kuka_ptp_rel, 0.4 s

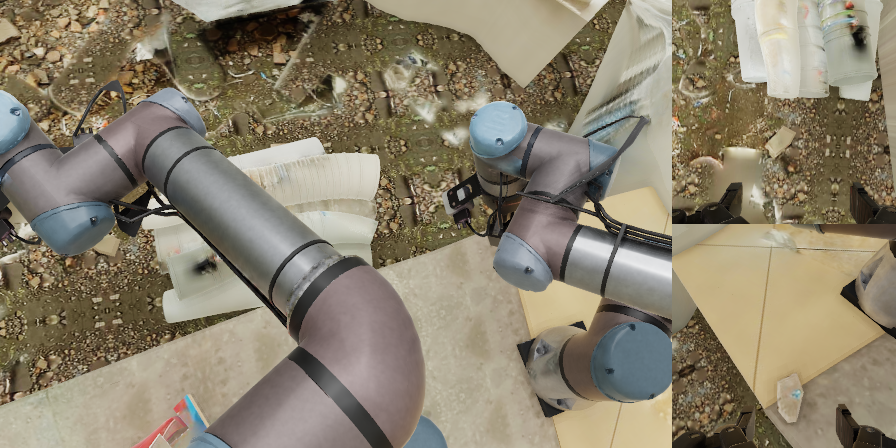R joints -49 -82 -131 -85 86 -8, 276 -152 265, -31 -36 -88, -77 64 1, 67. L joints 113 -68 95 -117 -90 -61, 505 551 294, 0 0 -100, -100 9 0, 87. Camera 157 393 1251, 20 -24 -95, -33 -93 16

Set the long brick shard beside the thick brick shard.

R: PTP_REL {A1 -0.77, A2 -2.17, A3 -6.28, A4 8.51, A5 -0.36, A6 -0.67}
R: GRIP(67.5)
L: GRIP(87.6)
